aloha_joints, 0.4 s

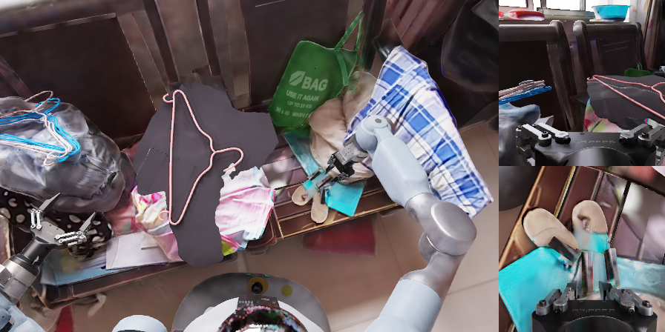R joints 6 57 -58 51 -1 24 -69, 517 -231 29, -18 23 -96, 79 62 0, 32. L joints 92 -69 -102 -116 -27 30 75, 302 458 383, 89 -36 -29, -37 -93 0, 104. Camera 132 20 1319, 30 2 -95, 7 -100 0
[1.603, -1.212, -1.773, -2.022, -0.469, 0.531, 1.306, 1.00, 0.102, 0.986, -1.014, 0.895, -0.016, 0.422, -1.213, 0.31]

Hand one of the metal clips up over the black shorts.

[1.603, -1.212, -1.773, -2.022, -0.469, 0.531, 1.306, 1.00, 0.113, 0.999, -1.069, 0.872, 0.006, 0.434, -1.179, 0.30]
